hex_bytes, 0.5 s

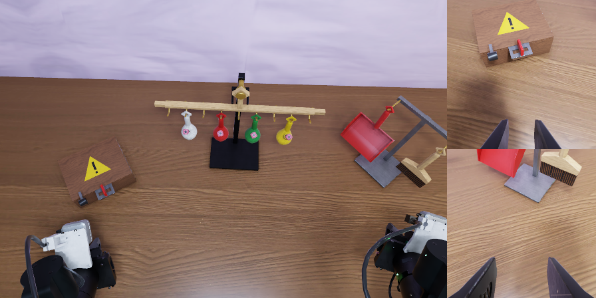R 367 652 165, 26 58 77, 95 0 -32, 36. L -248 664 138, -17 62 77, 98 0 22, 22. Camera 849, 2 88 47, 100 -2 0

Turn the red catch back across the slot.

77C84374286C7D67C29F08008008008038007FAC41
